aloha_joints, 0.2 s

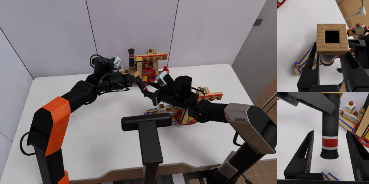R joints 39 90 -52 -26 7 -1, 329 -46 217, 67 70 -24, 71 -70 -4, 47. L joints -36 106 -88 6 -28 -33, 362 -13 230, 36 -85 -39, -49 -53 69, 27. Camera -175 45 830, 62 -7 -78, -11 -99 0
[-0.620, 1.843, -1.543, 0.109, -0.493, -0.583, 0.28, 0.676, 1.572, -0.900, -0.460, 0.114, -0.017, 0.49]

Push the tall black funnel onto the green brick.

[-0.620, 1.843, -1.543, 0.109, -0.493, -0.583, 0.00, 0.680, 1.629, -0.953, -0.462, 0.109, -0.020, 0.48]
